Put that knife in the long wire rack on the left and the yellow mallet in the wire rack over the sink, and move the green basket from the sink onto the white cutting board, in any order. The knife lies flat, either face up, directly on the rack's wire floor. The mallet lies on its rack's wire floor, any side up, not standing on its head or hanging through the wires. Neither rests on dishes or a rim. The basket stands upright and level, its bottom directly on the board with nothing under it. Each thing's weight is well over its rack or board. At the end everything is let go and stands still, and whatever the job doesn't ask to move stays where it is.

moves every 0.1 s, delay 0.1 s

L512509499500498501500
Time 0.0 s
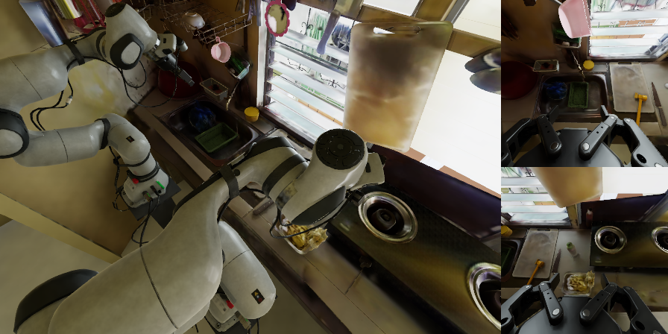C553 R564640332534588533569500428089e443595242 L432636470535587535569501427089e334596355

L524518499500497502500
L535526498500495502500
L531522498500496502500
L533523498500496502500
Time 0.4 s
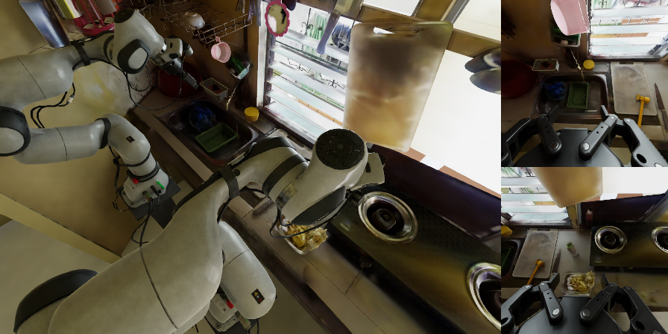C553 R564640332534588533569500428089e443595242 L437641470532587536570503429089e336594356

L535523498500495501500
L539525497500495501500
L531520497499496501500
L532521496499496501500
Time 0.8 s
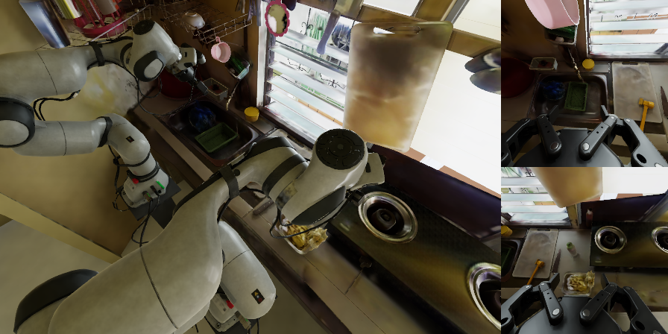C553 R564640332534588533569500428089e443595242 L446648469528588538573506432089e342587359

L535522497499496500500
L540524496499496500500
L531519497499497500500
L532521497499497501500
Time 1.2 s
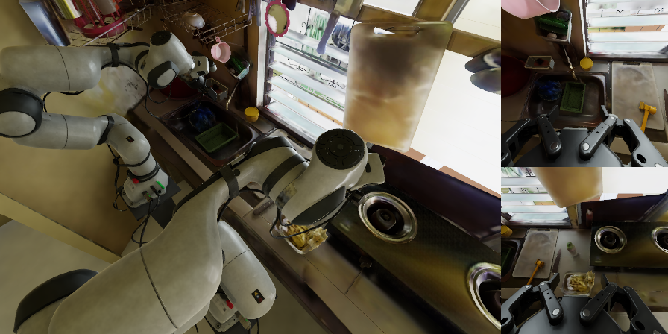C553 R564640332534588533569500428089e443595242 L455657467525589539575507435089e350581364

L534521498499496501500
L539522498499496501500
L531516501499496501500
L533518501499497501493
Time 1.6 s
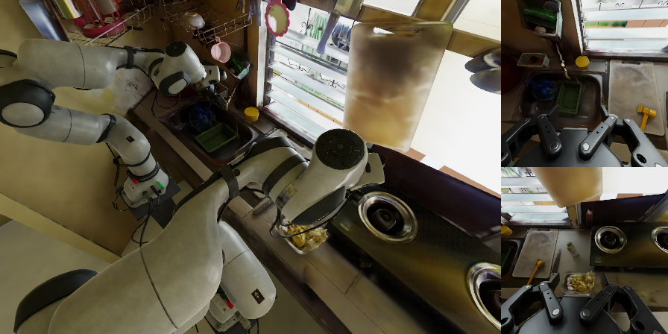C553 R564640332534588533569500428089e443595242 L463663465523589539576508436089e357576368

L534520501500497501493
L538523500500497501493
L530517501
L531519500500499501494
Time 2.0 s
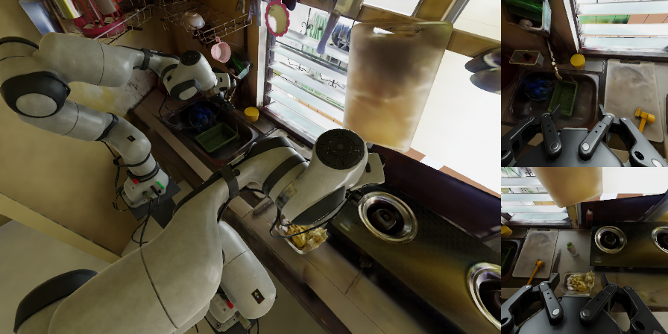C553 R564640332534588533569500428089e443595242 L472670463522590538578508438082e366572373

L533520499500499501494
L537524497501499500494
L530518498
L531520496500501500494
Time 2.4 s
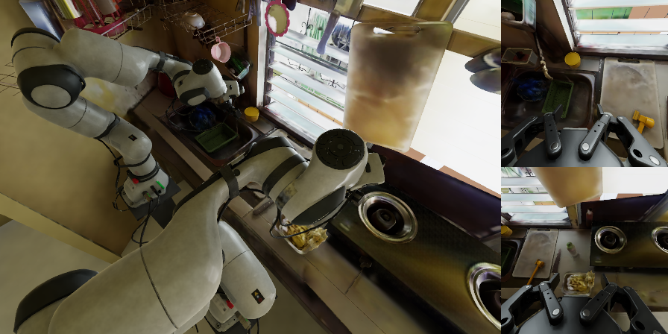C553 R564640332534588533569500428089e443595242 L481678460521590538578508438076e376570380

L532521494499502500494
L536524491499502500494
L530518494
L530520490499502499493
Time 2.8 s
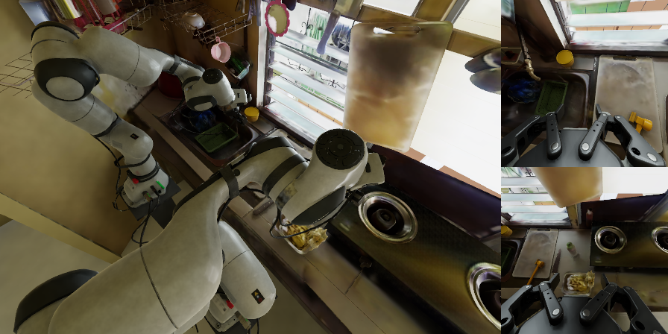C553 R564640332534588533569500428089e443595242 L488686456520591536576509436070e384569386

L531521488499504498494
L533525483499505498494
L527518487499504498500
L526519483498504498494
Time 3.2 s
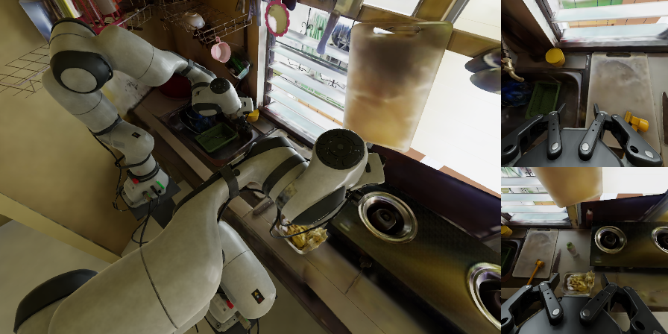C553 R564640332534588533569500428089e443595242 L494692452522591535574508433064e390569392

L526519480499505498494
L528523474499506497494
L523517480498505497500
L521517476497506497494
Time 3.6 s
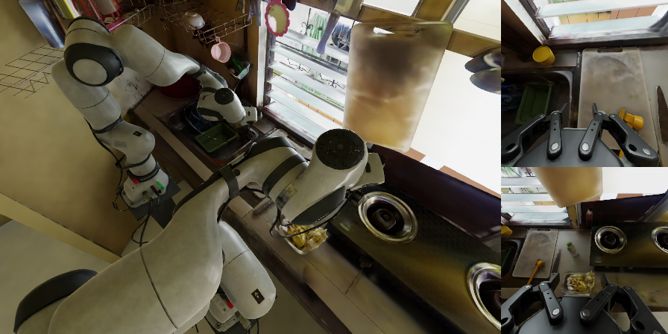C553 R564640332534588533569500428089e443595242 L499699445525591534570508429058e395569400

L519517474498507497494
L519519467499508496494
L516514473499506497500
L515514469498507497500
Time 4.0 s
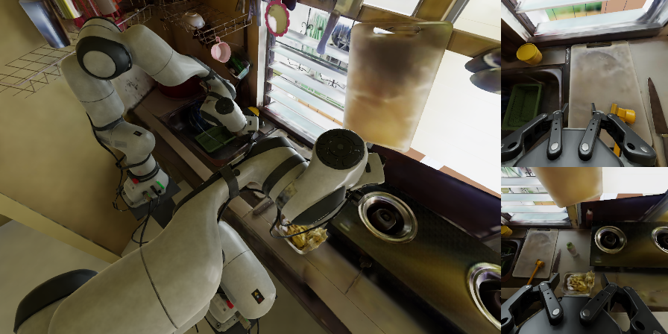C553 R564640332534588533569500428089e443595242 L503706436529591531564505423052e399571408

L514514466499508496500
L513516460499509496500
L511511469499506496500
L509511468499507496500
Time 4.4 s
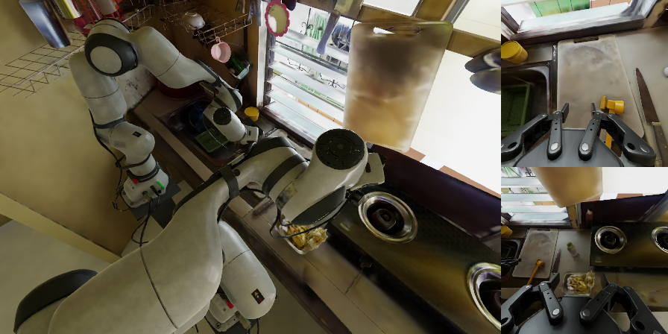C553 R564640332534588533569500428089e443595242 L505711425534590527557503418052e402572412

L507512468500508496500
L506513465500508496500
L506510470499507496500
L506509474499506497500
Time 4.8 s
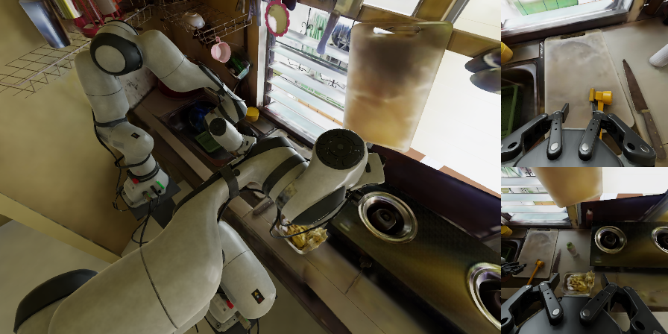C553 R564640332534588533569500428089e443595242 L505715414538589524550502414052e405574414

L506507479500505497500
L506506482500504497500
L506505484500504497500
L506504487501503497500
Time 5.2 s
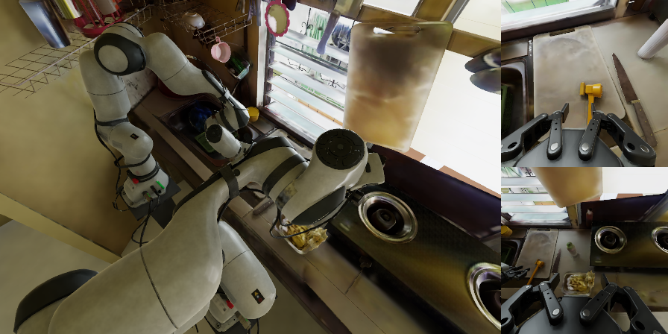C553 R564640332534588533569500428089e443595242 L504717408541589522546500411052e407575415

L506503490501502497500
L506503492501502497500
L506502492501502498500
L506502493
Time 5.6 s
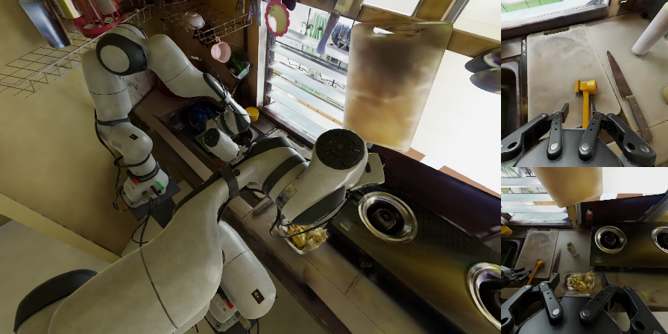C553 R564640332534588533569500428089e443595242 L504718404543588520543499410052e408575416

L506502493501501498500
L506501495
L506500497
L507499499
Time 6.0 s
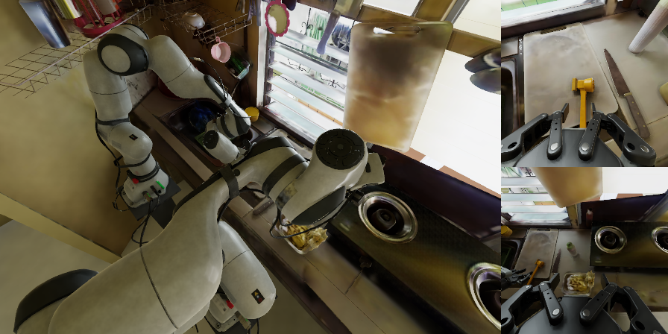C553 R564640332534588533569500428089e443595242 L504719402543588519542499409052e409576416

L507499501
L506499500
L504500500
hold
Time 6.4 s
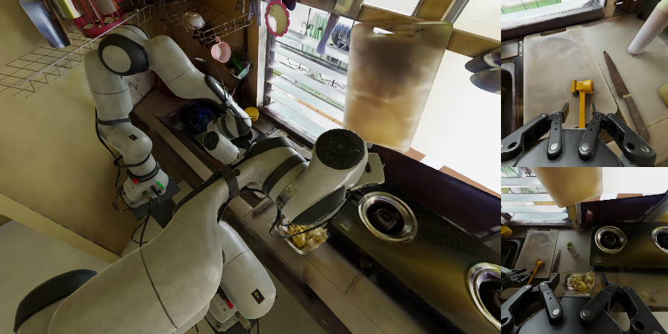C553 R564640332534588533569500428089e443595242 L505719402545587520542500409052e409576416

hold
hold
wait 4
L500502500
L501505501
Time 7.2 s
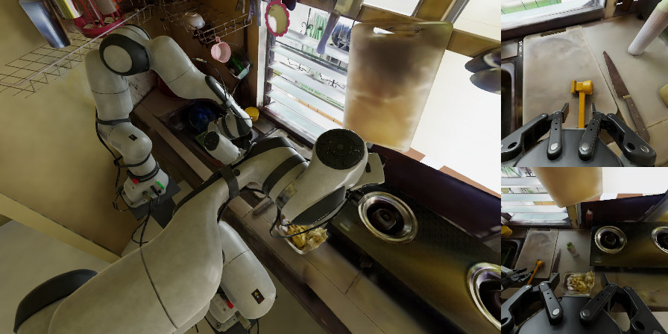C553 R564640332534588533569500428089e443595242 L505719402545587520542500409052e410576417

L501506501
L502508500
L503510500
L503509500499501500500
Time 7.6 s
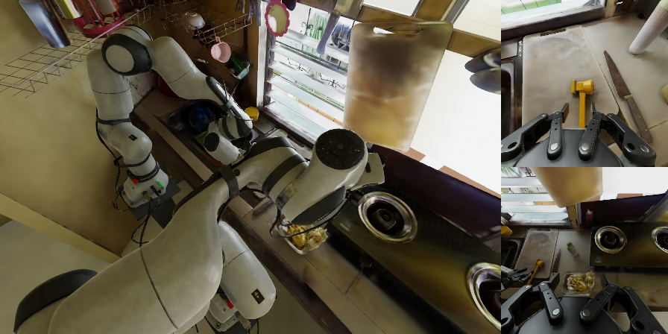C553 R564640332534588533569500428089e443595242 L506721403545587521542500409052e411577418

L503509499
L503509500
L503508500
L503508500
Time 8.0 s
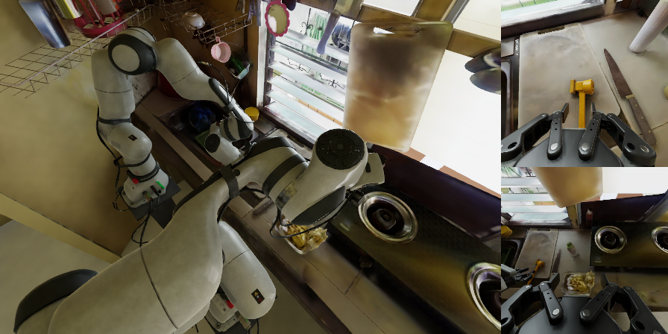C553 R564640332534588533569500428089e443595242 L506723403545587520541499409052e413579421

L503509499
L502507499
L502508499
L502509499
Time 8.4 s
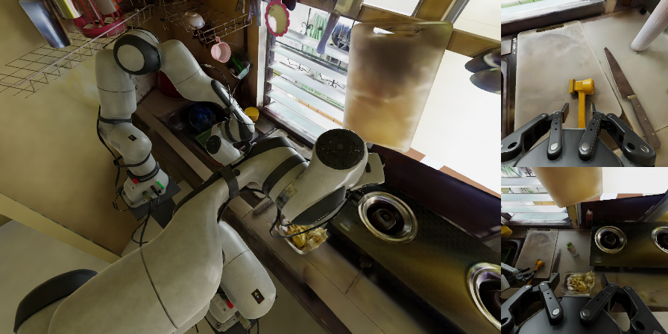C553 R564640332534588533569500428089e443595242 L507726403545587520541499409052e415581423

L502507500
L502508499
L502509499
L501508499
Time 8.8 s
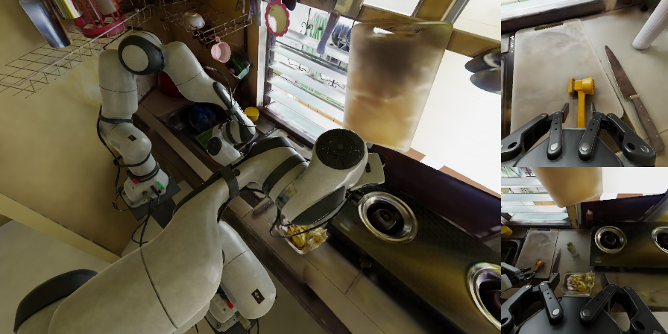C553 R564640332534588533569500428089e443595242 L507728403545587520541499409052e417582425

L501508499
L501509499
L501507499
L501508499
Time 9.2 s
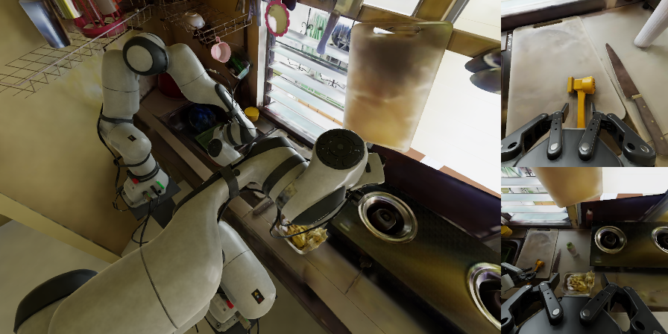C553 R564640332534588533569500428089e443595242 L507730403545587520541499409052e418584426

L501508499
L501507499
L501507499
L501506499
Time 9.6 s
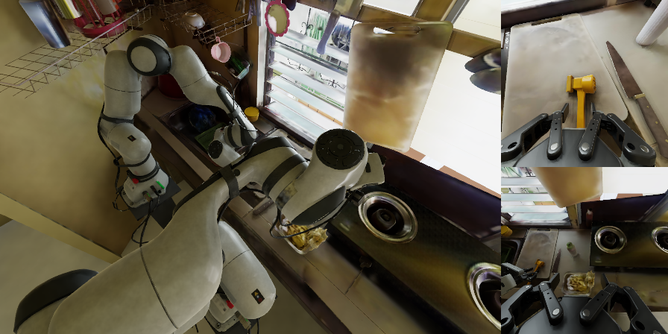C553 R564640332534588533569500428089e443595242 L507733404545587520541499409052e420586428

L500506499
L500506499
L500505499
L500505499
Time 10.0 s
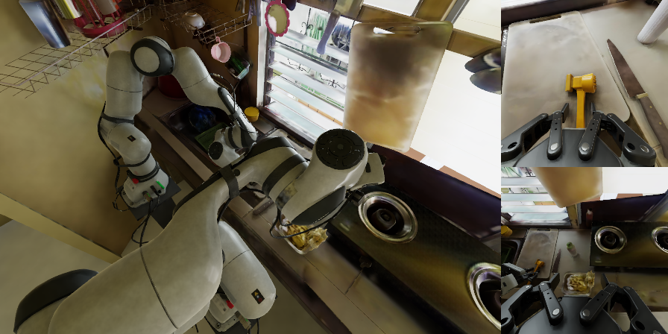C553 R564640332534588533569500428089e443595242 L507734404545587520541499409052e421587429

L500504499
L500505499
L499506498
L499507498
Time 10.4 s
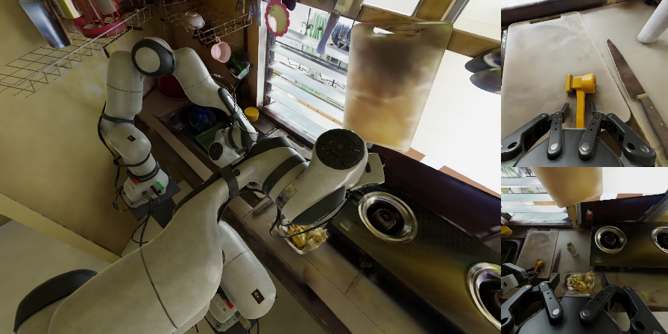C553 R564640332534588533569500428089e443595242 L508735404546587520541499409052e422587429

L498507498
L500500500500500500500
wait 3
L500497500
L500495500
L500495500
L499495499
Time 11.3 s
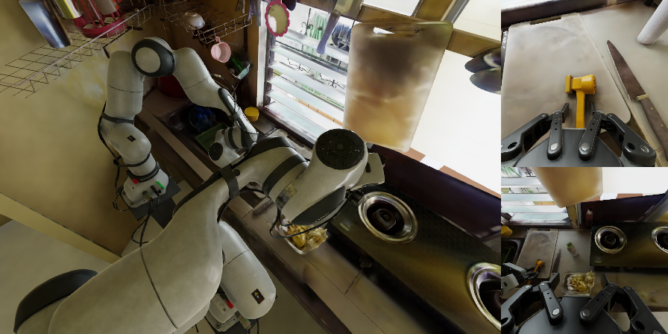C553 R564640332534588533569500428089e443595242 L508735404546586520541499409052e422587429

L498495499
L498495499
L498495499
L498495499
L498495499
L498495499
L498496499
L498496501
L498496502
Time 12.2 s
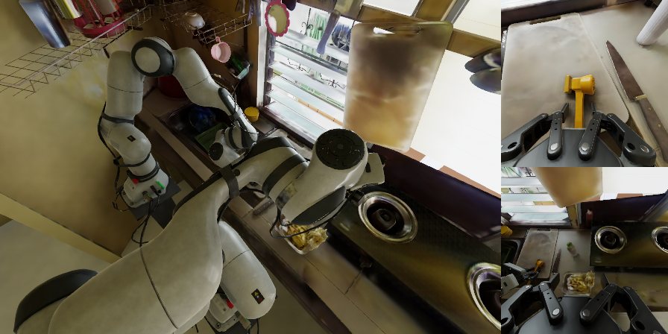C553 R564640332534588533569500428089e443595242 L509734403546587520541499409052e422587429

L497497502
L497498502
L496500502
L496501501
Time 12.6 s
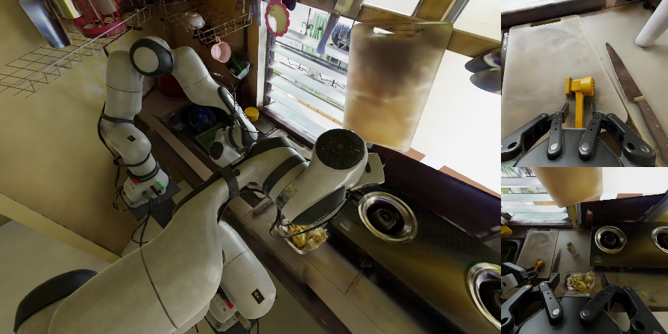C553 R564640332534588533569500428089e443595242 L509733404546586520541499409052e421587428

L497502500
L498501500
hold
hold
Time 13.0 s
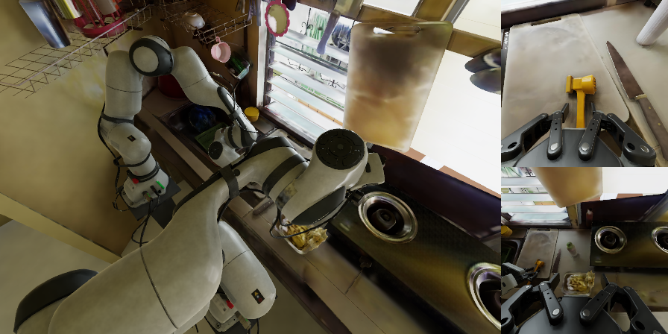C553 R564640332534588533569500428089e443595242 L508733404546587520541499409052e421586428

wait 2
L501500500500500500460
L501500500500500500460
L501500500500500500460
L501500500500500500463
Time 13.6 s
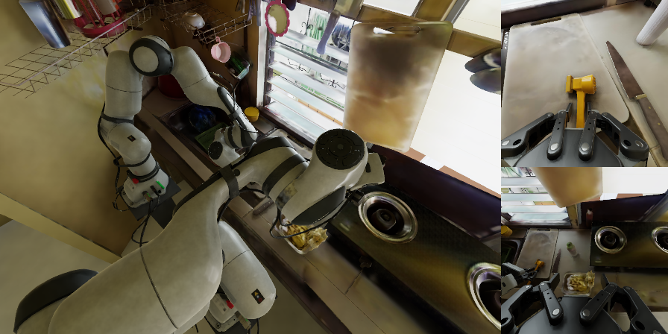C553 R564640332534588533569500428089e443595242 L508733404546587520541499409029e421586428

L501500500500500500478
L501500500500500500478
L501500500500500500478
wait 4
L501489500
L501478500
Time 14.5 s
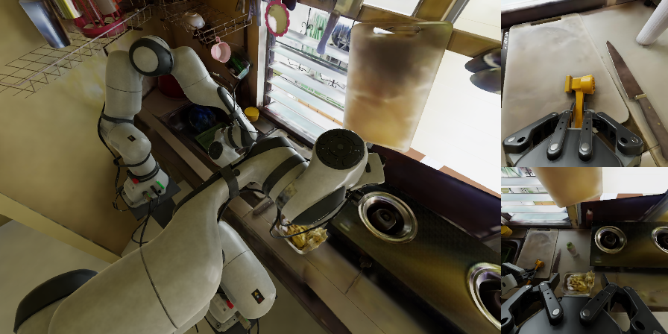C553 R564640332534588533569500428089e443595242 L508733404545587520541500409022e420585428

L501462500
L500449502
L498458504502500498490
L495471505503500498490
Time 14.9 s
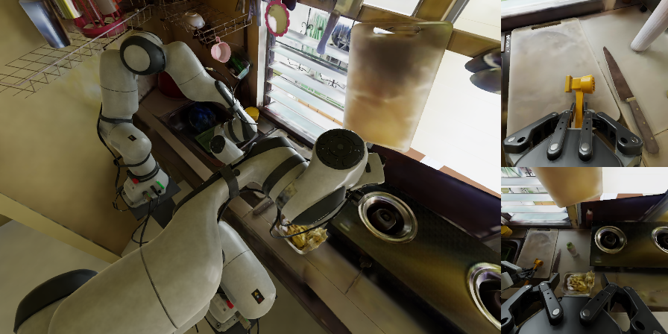C553 R564640332534588533569500428089e443595242 L510725403544588518541498409022e416582424

L493486504503500498490
L494496501
L496500499
hold
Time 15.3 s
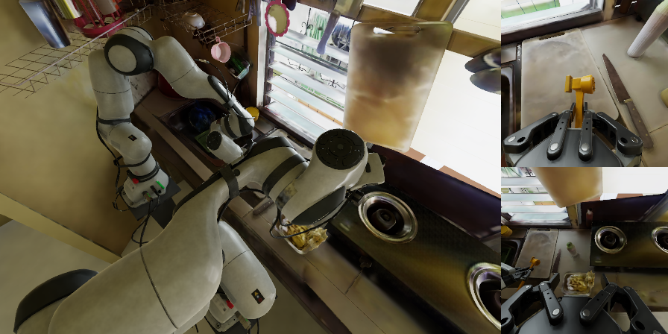C553 R564640332534588533569500428089e443595242 L508720404546587520540500408022e412577419

hold
hold
hold
L506482515502495498490
L512465530504491498490
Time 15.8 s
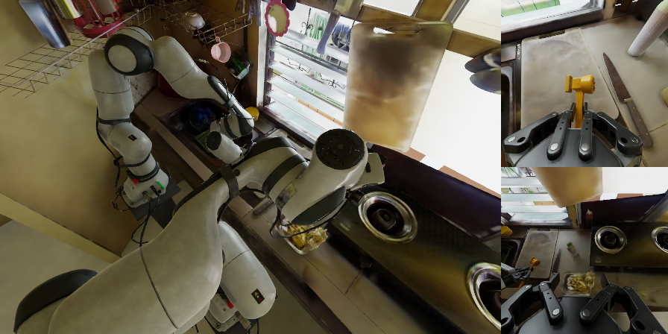C553 R564640332534588533569500428089e443595242 L508720404545587520541500409022e410577417

L516448543507487497490
L518436550509487497490
L517430551510488497490
L514430549510489497490
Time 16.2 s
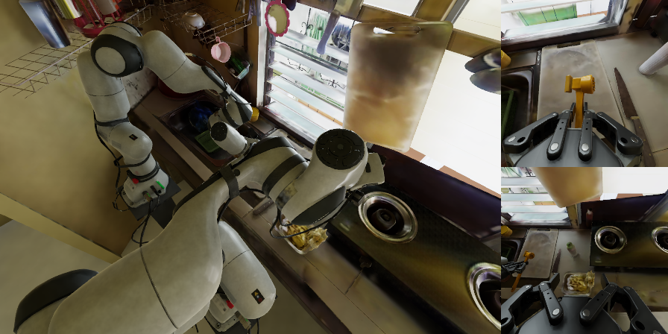C553 R564640332534588533569500428089e443595242 L512708415543585529554502416022e405573411

L509431547509490498490
L505433546508490499490
L501433546507490500490
L498433547507489500490
